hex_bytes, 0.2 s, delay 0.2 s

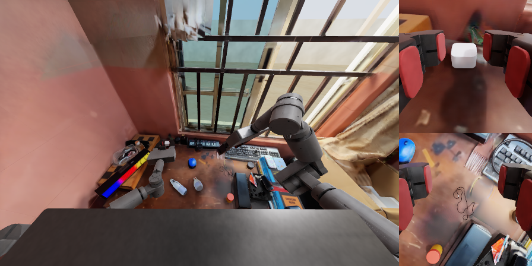R 185 568 463, -16 91 37, 91 -1 42, 106. L -294 737 672, -14 38 92, 99 4 14, 67. Base. Head 0 43. Camera 795, 0 68 73, 100 0 0

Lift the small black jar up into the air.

80080080080080080000B8357FB7817FB8027F6001800800800800800
